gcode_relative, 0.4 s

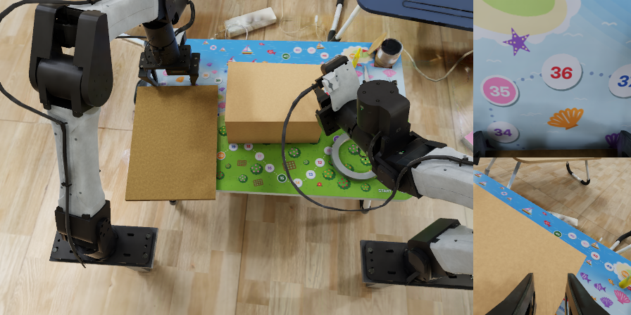R 306 -112 145, 83 43 -35, 52 -82 22, 24. L 396 217 13, -7 0 -100, 6 -100 0, 90. Camera -116 -6 754, 39 7 -92, 7 -100 -5

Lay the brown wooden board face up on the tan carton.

T1 G91 G1 X-69.1 Y83.1 Z-6.7 A23.8 B11.3 C2.0 S31.9
T2 G91 G1 X-0.6 Y4.2 Z10.4 A0.1 B-0.2 C-1.0 S90.3
